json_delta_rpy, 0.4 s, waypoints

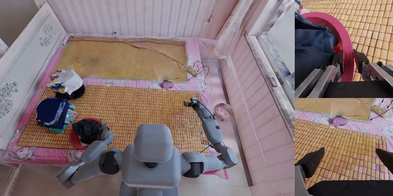R 653 -341 244, 76 20 -62, 26 -97 0, 100. L 388 462 119, 52 42 -74, 38 -89 -23, 20. Camera -181 12 1529, 55 3 -84, 5 -100 0

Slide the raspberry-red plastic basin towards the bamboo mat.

{"left": {"position": {"x": 63.2, "y": -145.7, "z": -1.7}, "rotation": {"roll": -0.3, "pitch": 0.2, "yaw": -0.3}, "grip": 0.00}}
